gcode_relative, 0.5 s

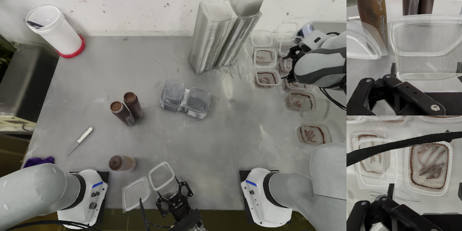R 512 -525 156, 40 -2 -92, -91 3 -40, 87. L 17 37 50, 82 53 -24, 54 -84 0, 82. Camera 70 2 717, 35 0 -94, -1 -100 0

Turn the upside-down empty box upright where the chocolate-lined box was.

T1 G91 G1 X0.0 Y0.0 Z0.0 A0.0 B0.0 C0.0 S87.6
T2 G91 G1 X-22.5 Y-14.8 Z-14.9 A-2.2 B3.2 C0.1 S82.6
